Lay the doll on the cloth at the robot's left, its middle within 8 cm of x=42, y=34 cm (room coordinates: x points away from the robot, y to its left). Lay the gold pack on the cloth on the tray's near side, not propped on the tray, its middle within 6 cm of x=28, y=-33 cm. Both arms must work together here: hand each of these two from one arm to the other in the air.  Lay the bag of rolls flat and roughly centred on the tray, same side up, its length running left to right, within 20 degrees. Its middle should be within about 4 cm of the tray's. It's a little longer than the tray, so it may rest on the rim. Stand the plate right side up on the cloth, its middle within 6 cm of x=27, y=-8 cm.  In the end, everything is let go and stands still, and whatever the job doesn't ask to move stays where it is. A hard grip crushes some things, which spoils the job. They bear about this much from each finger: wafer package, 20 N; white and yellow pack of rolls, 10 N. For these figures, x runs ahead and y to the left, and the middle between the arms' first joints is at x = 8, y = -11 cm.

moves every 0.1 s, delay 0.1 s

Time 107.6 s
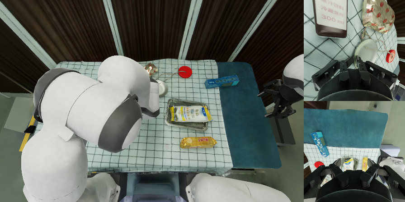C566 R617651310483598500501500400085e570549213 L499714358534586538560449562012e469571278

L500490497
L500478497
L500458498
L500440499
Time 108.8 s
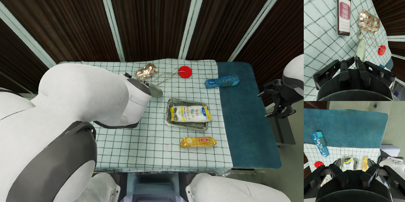C566 R617651310483598500501500400085e570549213 L492689347534587535561451563007e455554257

L503489511503499499493
L504489511503499499493
L504489511503499499493
L503490510
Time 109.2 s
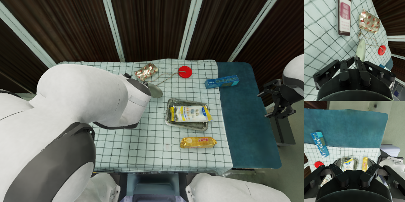C566 R617651310483598500501500400085e570549213 L492689347534587535561451563007e455554257

L502493508
L500497505
L499500502
hold
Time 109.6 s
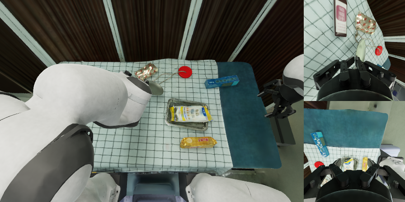C566 R617651310483598500501500400085e570549213 L493686349535586537560449562007e454554256

L499502500
L500502500
L500502500
L500502500
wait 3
